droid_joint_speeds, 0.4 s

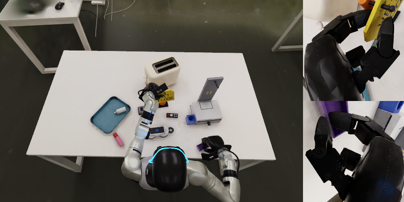R joints 44 -56 -21 -14 -25 -23 19, 158 -258 18, -10 16 -98, 91 40 -2, 2, tips 7 82 126, 6 91 123, -40 45 61. L joints -68 -3 -1 41 44 56 -29, 436 -2 156, 4 -73 -68, -98 -18 13, 17, tips -2 -75 129, -2 -96 131, -41 -42 56. Camera -120 48 1046, 50 1 -87, 1 -100 0

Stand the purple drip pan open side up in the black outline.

[-0.33, -0.18, -0.08, -0.02, 0.30, 0.32, 0.21, 1.00, 0.000, 0.000, 0.000, 0.000, 0.000, 0.000, 0.000, 0.000, 0.000, 0.03, 0.21, -0.12, -0.21, 0.04, 0.05, -0.29, 0.74, 0.000, 0.003, 0.001, -0.001, -0.002, 0.001, 0.000, 0.000, 0.000]
